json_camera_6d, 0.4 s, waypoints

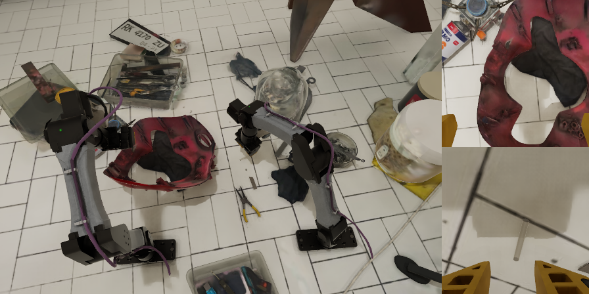R 103 7 1063, 1 49 87, 61 69 -39, 30. L -327 -20 797, -3 4 100, 100 -9 3, 93. Camera 984, -2 -50 -87
{"right": {"position": [0.103, 0.007, 1.063], "rotation": [0.791, -0.538, 0.291, 0.612, 0.687, -0.393], "gripper": 0.030}, "left": {"position": [-0.327, -0.020, 0.797], "rotation": [-0.095, -0.995, 0.041, 0.995, -0.093, 0.033], "gripper": 0.093}}

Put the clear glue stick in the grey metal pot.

{"right": {"position": [0.102, 0.022, 1.071], "rotation": [0.786, -0.542, 0.297, 0.617, 0.664, -0.422], "gripper": 0.029}, "left": {"position": [-0.327, -0.020, 0.796], "rotation": [-0.095, -0.995, 0.040, 0.995, -0.094, 0.033], "gripper": 0.093}}
